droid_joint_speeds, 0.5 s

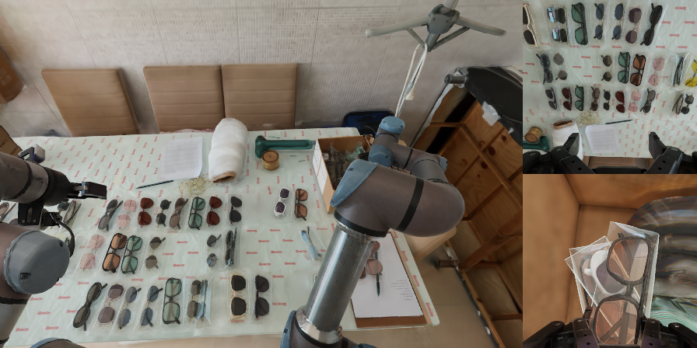R joints 60 -55 82 -116 -89 53, 666 -526 80, -1 1 -100, 99 13 -1, 54. L joints 72 -127 111 -101 -82 -16, 365 361 439, 48 -2 -87, -1 100 -3, 88. Camera -70 -62 989, 66 -2 -75, -4 -100 -1

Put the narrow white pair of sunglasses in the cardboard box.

[0.12, -0.22, -0.17, 0.38, -0.01, -0.43, 0.15, 0.00, 0.00, 0.00, 0.00, 0.00, 0.00, 0.00]
